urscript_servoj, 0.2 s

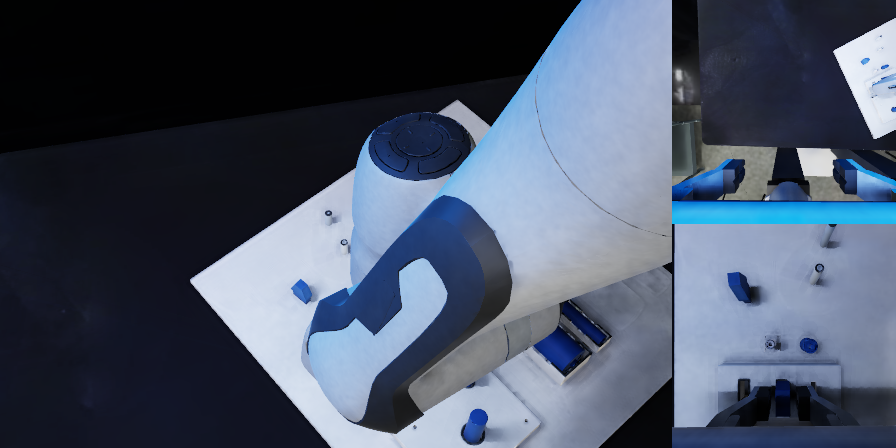R joints 15 28 1 -137 -2 166 36, 465 -111 29, 0 0 -100, 45 -89 0, 22. L joints 0 -38 1 -160 0 119 46, 321 258 307, -4 0 -100, 0 -100 0, 78. Camera 128 27 750, 54 -13 -83, -23 -97 0
servoj([0.2683, 0.4930, 0.0162, -2.3979, -0.0343, 2.8960, 0.6323]) # right
rq_move(183) # right
servoj([0.0068, -0.6629, 0.0166, -2.7848, 0.0076, 2.0842, 0.8053]) # left
rq_move(0) # left

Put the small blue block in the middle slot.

rq_move(169) # right
